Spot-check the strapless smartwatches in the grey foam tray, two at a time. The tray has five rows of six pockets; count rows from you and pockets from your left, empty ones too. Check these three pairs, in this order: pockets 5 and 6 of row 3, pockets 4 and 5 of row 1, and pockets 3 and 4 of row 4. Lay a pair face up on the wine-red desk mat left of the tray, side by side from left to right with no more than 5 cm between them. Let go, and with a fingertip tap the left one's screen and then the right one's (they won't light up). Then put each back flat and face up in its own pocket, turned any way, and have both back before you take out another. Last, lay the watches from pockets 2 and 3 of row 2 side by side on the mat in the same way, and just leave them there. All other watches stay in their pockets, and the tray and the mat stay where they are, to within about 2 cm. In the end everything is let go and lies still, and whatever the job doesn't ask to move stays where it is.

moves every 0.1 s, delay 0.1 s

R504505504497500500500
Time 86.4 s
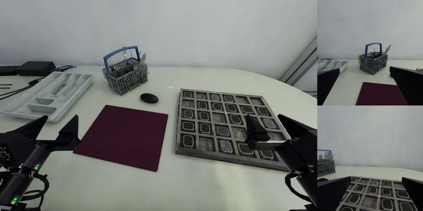C546 R576571306499506600600498501088 L427571302497505600600498503088

R508507507494501500500
R520519515481504501500
R526528522471505501500
R532530526464506501500
R533534529458506502500
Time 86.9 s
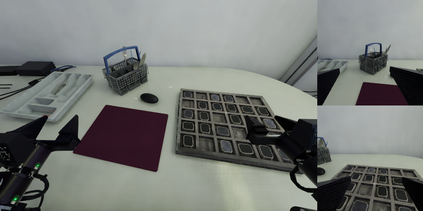C546 R582579311501530596600499499088 L427571302497505600600498503088

R534535530455506504460
R534535532453506505460
R536537534451507505470
R539539536450507505490
R539541537454506506500
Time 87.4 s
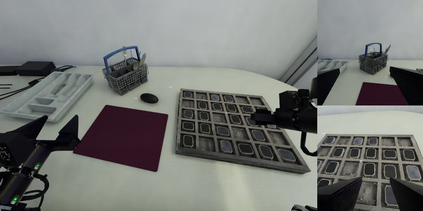C546 R593593319504579561600501492046 L427571302497505600600498503088

R540542538458506506500
R534535532470504504500
R526528525482503502500
R515515514494502501500
R506503504
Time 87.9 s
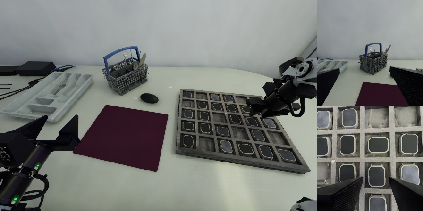C546 R604607329501598521599502486045 L427571302497505600600498503088

R504497503
R504497502
R503498501
R503498501
R502498501
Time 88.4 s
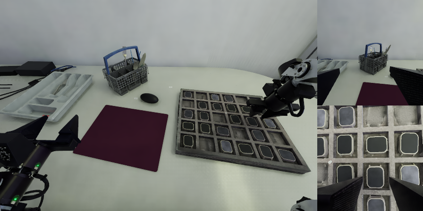C546 R605607329501598520599502485045 L427571302497505600600498503088

R501499501
hold
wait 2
R498505499500499500500
R496510497500498500500
R496516496
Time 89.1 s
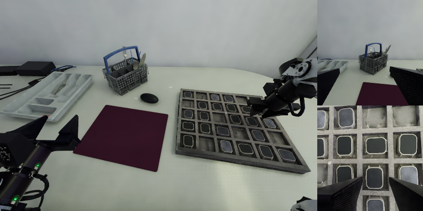C546 R606607330502598521599501486045 L427571302497505600600498503088

R496519494499498500500
R496518496
R496519497
R497517498
R497514498
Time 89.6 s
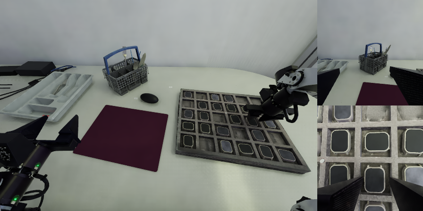C546 R605614329502598522599501487045 L427571302497505600600498503088

R497510498
R498507498
R498503499499500501483
R498501499500500501483
R498501499500500500490
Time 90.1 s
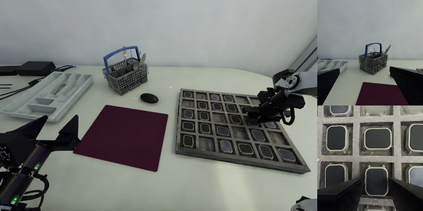C546 R605616329502598521599501488039 L427571302497505600600498503088

R498501499500500500491
R498501499499500500491
R498501499
hold
R498501499
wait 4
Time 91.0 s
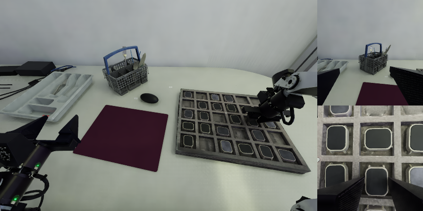C546 R605616329502598521599501488039 L427571302497505600600498503088

hold
hold
R501496502
R502492503
R502487503
R502482504
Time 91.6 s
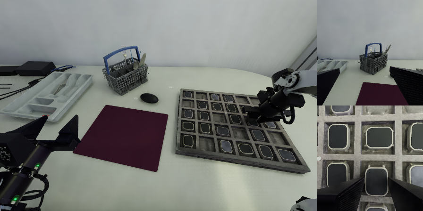C546 R604615328501598519599501488039 L427571302497505600600498503088

R490476501502497500490
R479470500502494500490
R454477497502487500490
R437487493503481500490
R425495488502476500490
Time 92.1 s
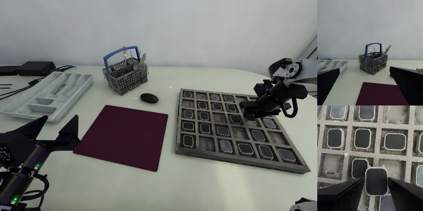C546 R593606327499598520600501500039 L427571302497505600600498503088

R424499485500475500490
R425499488501473499490
R426499488501472499490
R426499488501471500490
R427499489501470500490
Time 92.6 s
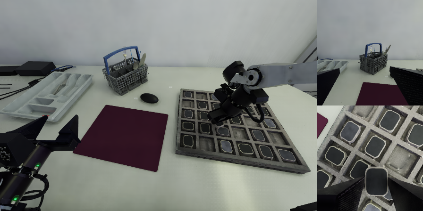C546 R557606321490598517590502543039 L427571302497505600600498503088

R426499490501469500490
R424500491501469500490
R423500490500470500490
R423500490500470500490
R423499491501471501490
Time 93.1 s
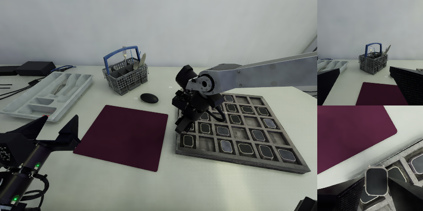C546 R522606315483598510557501582039 L427571302497505600600498503088

R422500491501473501490
R422503491500475501490
R422506491500476501490
R436517494500481500490
R449527496501485501490
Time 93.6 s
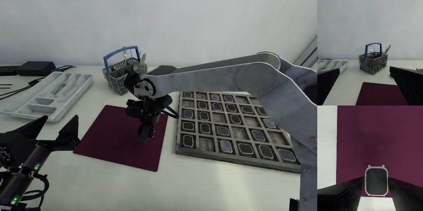C546 R487607310479598502516501599039 L427571302497505600600498503088

R472530498500491500490
R487528500500495500490
R495521502
R498515503
R499510502
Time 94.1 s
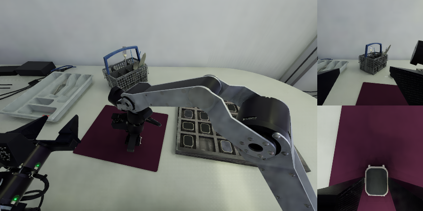C546 R476619308480598499504501600039 L427571302497505600600498503088

R500507501
R500505501
R500503501
R500501502
hold
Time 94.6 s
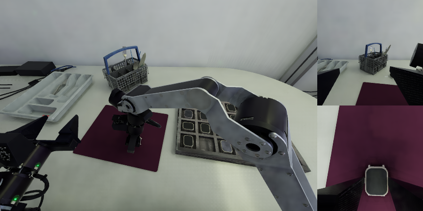C546 R476620308479598500504501600039 L427571302497505600600498503088

R500501502
hold
R500501501500500500514
R501500501500500500507
R501494501
R501487501
R509472502500503500500
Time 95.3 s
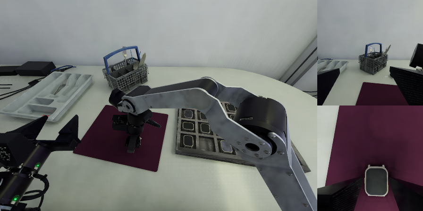C546 R476621308480598499503501600046 L427571302497505600600498503088

R516459504500506501500
R540461508501512502500
R561472510501517501500
R579488509500521499500
R581495508500523499500
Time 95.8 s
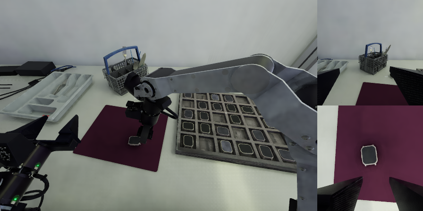C546 R492607311478598503519501598046 L427571302497505600600498503088

R582499506500525499500
R581499506500526499500
R580497508500526499500
R579498508500527499500
R579498508501528499500
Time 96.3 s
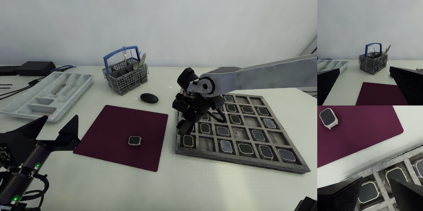C546 R529608315482598510557502582046 L427571302497505600600498503088

R579498507501528499500
R579498507500529499500
R578499508500529499500
R577499508500528500500
R577499508500528500500
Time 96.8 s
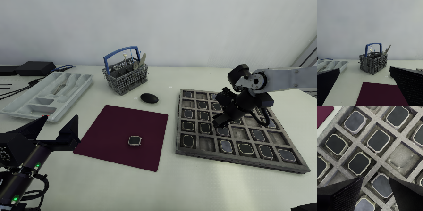C546 R566607319489598517588502548046 L427571302497505600600498503088

R577498508500526500500
R577498510500525500500
R577499511500523500500
R576499510500522500500
R566500508500517500500
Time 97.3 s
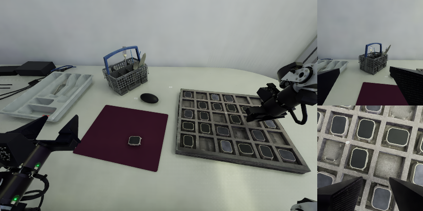C546 R602607324497598521600502507046 L427571302497505600600498503088

R557501508500514500500
R538503506500509500500
R524504504500505500500
R510502502
R504500501
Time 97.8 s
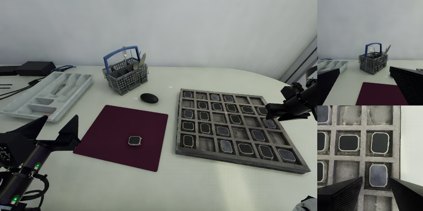C546 R622609326500598521599502490046 L427571302497505600600498503088

R501498501
R501498501
R501498501
R501498501
hold
hold
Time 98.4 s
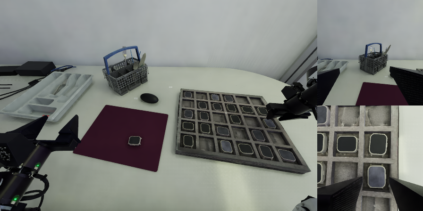C546 R622609327501598521599502490046 L427571302497505600600498503088

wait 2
R499508499
R498515498
R498520497
R496522495
R497518497
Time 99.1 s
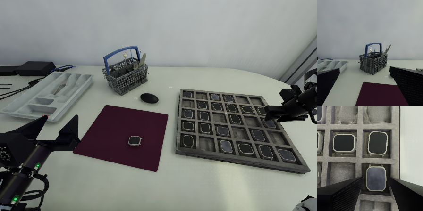C546 R623613327501598522599501490046 L427571302497505600600498503088

R497514498
R498509499
R498505499
R498502499499500500483
R499500500499500500483
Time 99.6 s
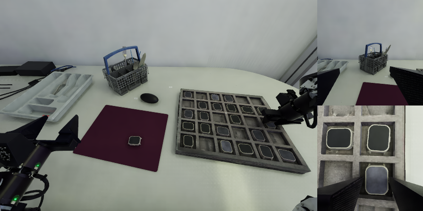C546 R623617326501598521599501490042 L427571302497505600600498503088

R499500500500500500490
R498501500500500500491
R498501500500500500491
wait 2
R500496500
R501491500
R501486500
R502482501
R489475501501497499490
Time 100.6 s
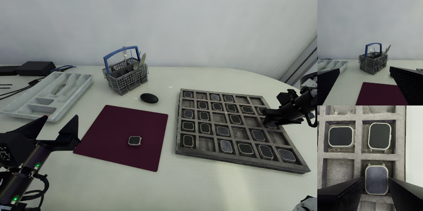C546 R622615325500598519599502490039 L427571302497505600600498503088

R476471499501494499490
R452478496501487499490
R435489491501482499490
R424499486500477500490
R423500485500474499490
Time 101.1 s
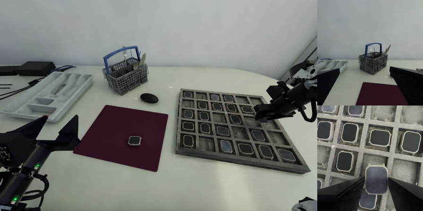C546 R603606324496598520600502508039 L427571302497505600600498503088

R425499487500473499490
R425499488501471499490
R425499488501470499490
R425500487500470499490
R425500488500469500490
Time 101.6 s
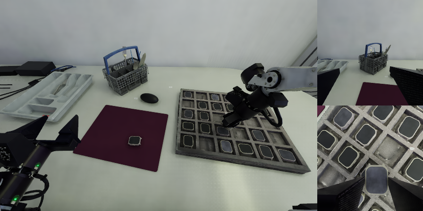C546 R567606318487598516585502553039 L427571302497505600600498503088

R425500489500469500490
R425499490501470500490
R424499490501470500490
R424500490500471500490
R423500491500472499490
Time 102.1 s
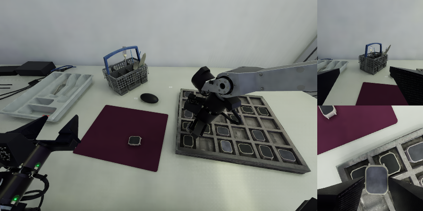C546 R531606312481598509548502588039 L427571302497505600600498503088

R423503492500474500490
R423506492500476500490
R438518493500481500490
R450529494500485500490
R472531497500490500490
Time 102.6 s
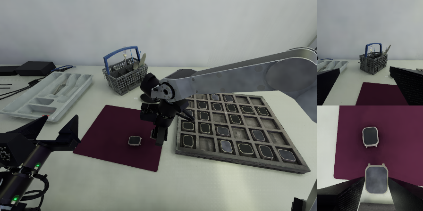C546 R498610308479598501511501599039 L427571302497505600600498503088

R487529499500494500490
R496521501
R499515501
R501512500
R501509499
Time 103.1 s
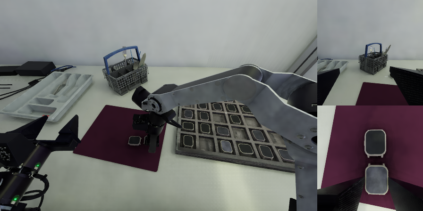C546 R493620308479598500503501600039 L427571302497505600600498503088

R501505499
R501503500
R501503500
R501503500
R500503500
R500503500
R500502500
R500502500
R500502500
R500502500
R500502500
R500502500
R500502500
R500501500500500499515
R500500500500500499515
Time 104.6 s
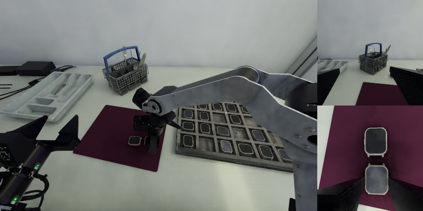C546 R493621308478598500503501600040 L427571302497505600600498503088

R501491500500500499510
R500479501
R495475500
R488472500
R472475495
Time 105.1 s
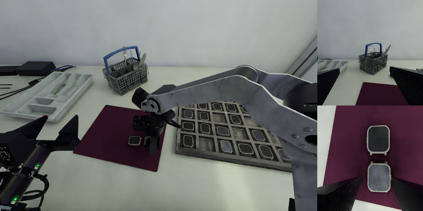C546 R493619307481598497502503600052 L427571302497505600600498503088

R461480491
R458487490
R465494490
R478496495
R487495498
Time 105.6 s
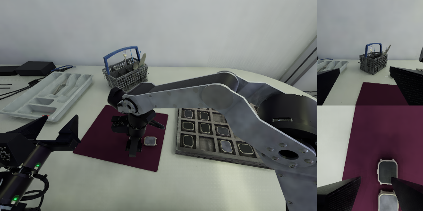C546 R477615302479598498501502600052 L427571302497505600600498503088

R495494501
R499493502
R500492501
R500492501
R500492501
R500492501
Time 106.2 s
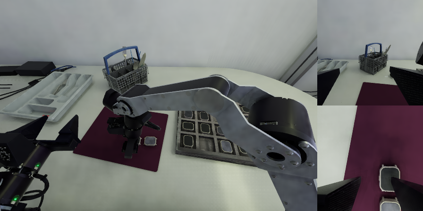C546 R475616302480598499501502600052 L427571302497505600600498503088

R499493501
R498495500
R499497500
hold
hold
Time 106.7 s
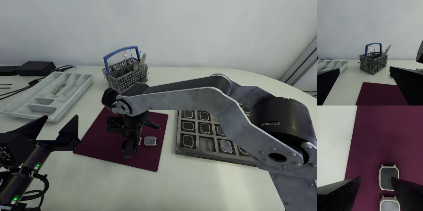C546 R475614302480598499502501600052 L427571302497505600600498503088

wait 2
R501505501
R501511501
R501514501
R502515500
R502517500
R502518500
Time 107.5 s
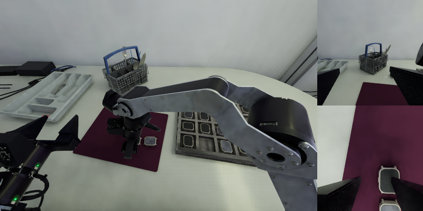C546 R475617303479598500502500600052 L427571302497505600600498503088

R503514500
R503510500
R504500500
R506490500
R519486500
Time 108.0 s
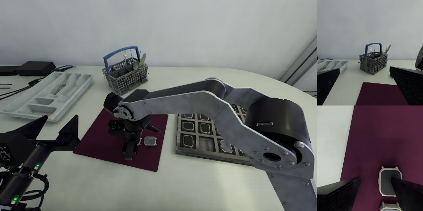C546 R475619302479598500502501600052 L427571302497505600600498503088

R532486500
R539494501
R541504499
R528511497
R516514497
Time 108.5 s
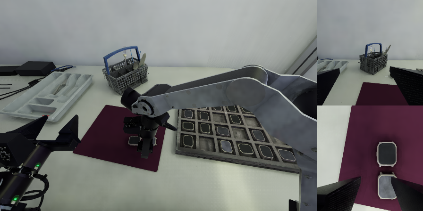C546 R489615303480598501503500600052 L427571302497505600600498503088

R505515498
R502516498
R501512499
R502510499
R502500499
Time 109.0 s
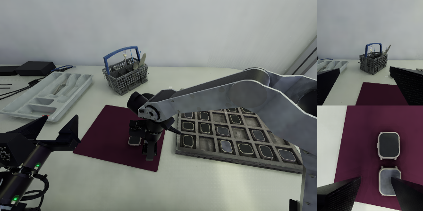C546 R491619302479598501503500600052 L427571302497505600600498503088

R502490499
R502484507
R503481515
R500485521
R500493518
R500499509
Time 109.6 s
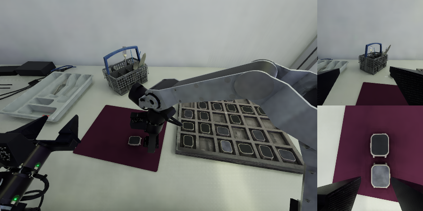C546 R492613307480598500503500600052 L427571302497505600600498503088

R500502503
R500502500
hold
hold
hold
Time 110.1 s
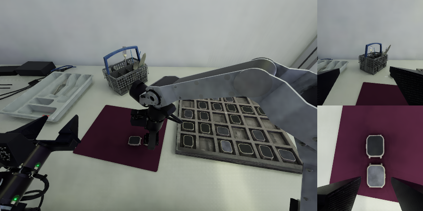C546 R492613308480598500503500600052 L427571302497505600600498503088

hold
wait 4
R501507500
R500514500
R501517499
R503519497
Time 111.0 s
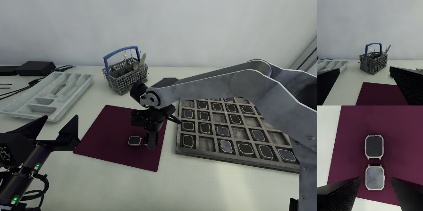C546 R492615309479598500503500600052 L427571302497505600600498503088

R503516498
R502513499
R501508499
R501505498
R500502499500500500477
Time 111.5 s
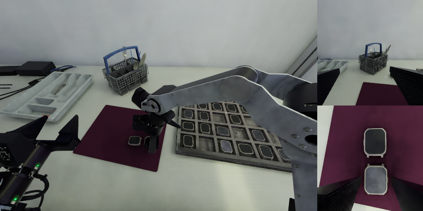C546 R492620308479598500503501600052 L427571302497505600600498503088

R500500499499500500477
R500500499499500500486
R500501500500500500491
R500501500500500500491
R500500500500500500491
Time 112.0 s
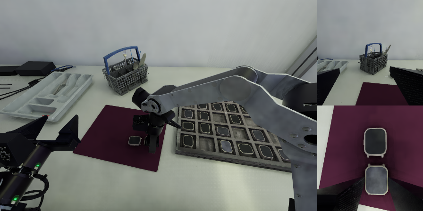C546 R492621308479598499503501600039 L427571302497505600600498503088

R500494499
R500487500
R504472501501502500490
R507459503501504501490
R530459508502512502490
R553467513503519502490
